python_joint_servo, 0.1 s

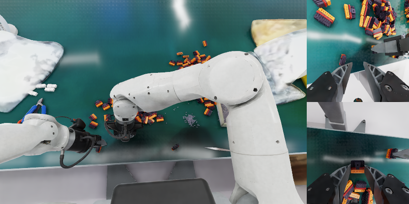R joints -157 92 145 -91 27 -19 48, 289 126 41, -21 15 -97, -2 99 16, 32. L joints 103 46 -68 -133 -146 26 -6, 241 218 69, 7 -45 -89, 4 -89 46, 30. Camera 85 10 713, 48 -3 -88, -6 -100 0
right.servo_j([-2.742, 1.614, 2.527, -1.591, 0.473, -0.329, 0.831])
right.gripper.move(0.032)
left.servo_j([1.801, 0.797, -1.188, -2.315, -2.547, 0.454, -0.105])
left.gripper.move(0.030)

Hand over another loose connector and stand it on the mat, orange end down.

right.servo_j([-2.758, 1.574, 2.542, -1.592, 0.582, -0.270, 0.835])
right.gripper.move(0.025)
left.servo_j([1.751, 0.739, -1.078, -2.298, -2.547, 0.449, -0.207])
left.gripper.move(0.031)
